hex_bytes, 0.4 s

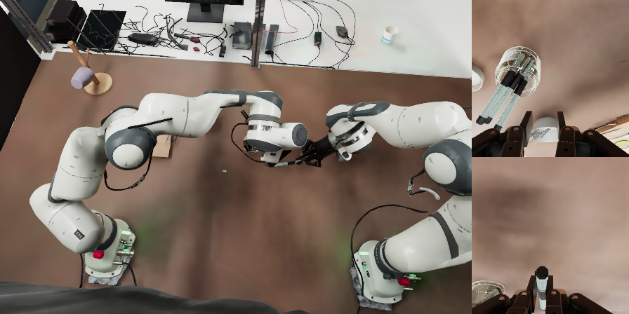R 288 1095 500, -63 76 -12, 19 -1 -98, 14. L 64 1010 555, -38 83 40, -74 -2 -67, 33. Camera 1168, 1 90 43, 100 -1 0

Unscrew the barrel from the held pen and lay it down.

5AC7A68C58A18118C0FFF8468A47516B2A36555A2C
